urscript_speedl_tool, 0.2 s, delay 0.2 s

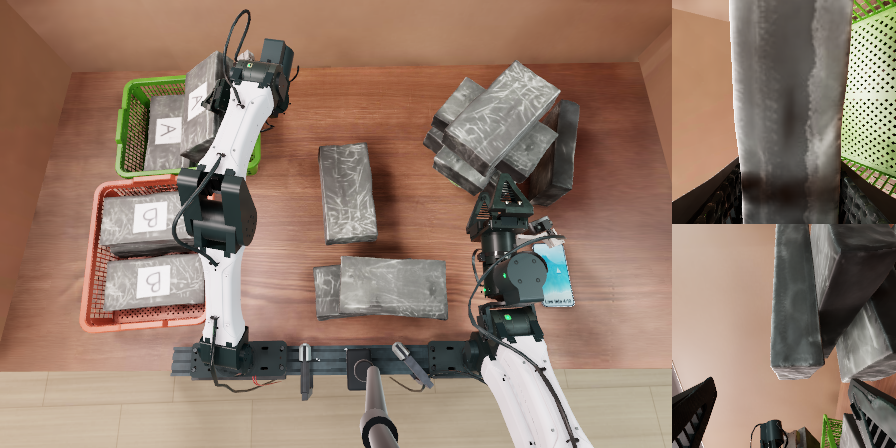R 274 668 280, 4 -2 100, -2 100 2, 87. L -272 727 496, -79 55 25, 57 82 1, 47. Camera 913, -2 95 31, 100 2 0

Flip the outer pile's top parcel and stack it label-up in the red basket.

speedl(in_tool([0.002, 0.000, 0.001, -0.01, -0.01, -0.01]), a=5) # right
rq_move(3) # right
speedl(in_tool([0.003, 0.001, 0.002, 0.01, 0.01, -0.02]), a=5) # left
rq_move(247) # left
